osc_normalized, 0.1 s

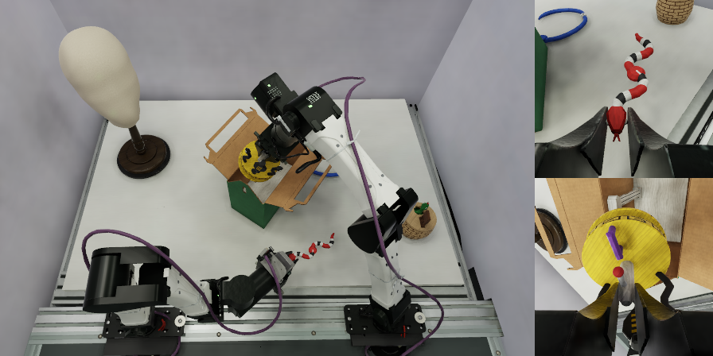R 336 -6 276, 42 14 -90, -60 -71 -38, 16. L 133 -70 111, 66 -75 -7, -75 -65 -7, 21. Camera -154 3 952, 53 -1 -85, -1 -100 1

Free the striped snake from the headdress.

[-0.017, 0.016, -0.020, -0.005, 0.017, -0.002, 1.00, 0.000, 0.000, 0.000, 0.000, 0.000, 0.000, 0.67]
